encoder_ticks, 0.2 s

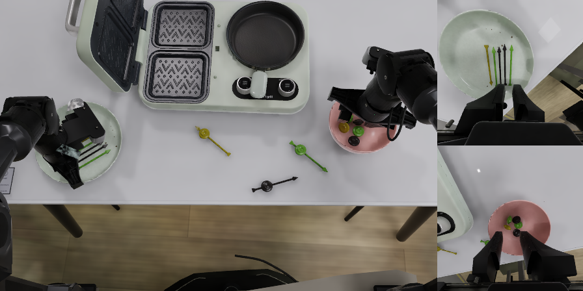R joints 9 99 -66 0 54 29, 336 -238 75, 10 4 -99, -33 -94 -7, 31. L joints 3 95 -49 2 50 61, 265 320 55, -3 6 -100, -86 -51 0, 11. Camera 2 -4 857, 34 4 -94, 0 -100 -4
2146,3169,1302,2052,2659,2377,31,2082,3130,1489,2071,2622,2741,11

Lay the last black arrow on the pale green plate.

2120,3144,1313,2095,2651,2226,32,2002,3078,1549,2050,2614,2684,10
